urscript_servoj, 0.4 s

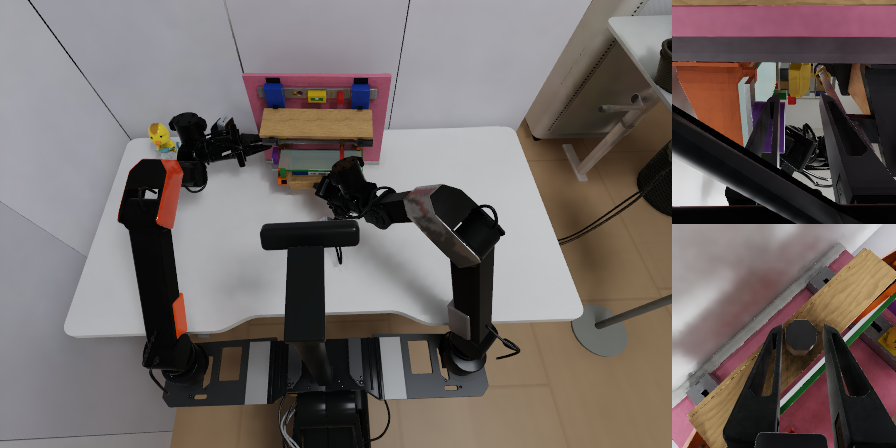R joints 43 112 -62 -19 -3 -123, 374 -6 76, 64 54 -55, 1 70 71, 25. L joints -5 129 -81 -42 -73 -80, 482 124 137, 20 -98 -6, 1 -5 100, 26. Camera -147 -32 806, 49 -1 -87, -5 -100 -1
servoj([0.7524, 1.9495, -1.0770, -0.3259, -0.0490, -2.1472]) # right
rq_move(192) # right
servoj([-0.0866, 2.2544, -1.4100, -0.7259, -1.2709, -1.3900]) # left
rq_move(190) # left

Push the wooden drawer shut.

servoj([0.7406, 1.9702, -1.1128, -0.3096, -0.0458, -2.1520]) # right
rq_move(193) # right
rq_move(188) # left
